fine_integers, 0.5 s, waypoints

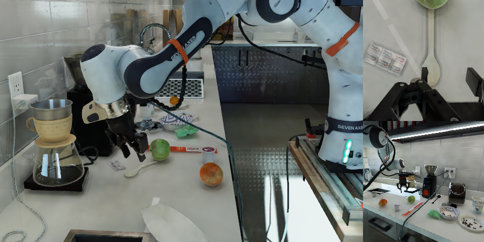R 650 144 68, -19 -31 -93, -86 51 1, 57. Camera 437 1143 490, 7 -95 -30, -100 -7 0
64969,14417,6796,13852,-24319,2582,5700

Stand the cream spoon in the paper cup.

67078,14245,5150,13790,-24314,2606,5654
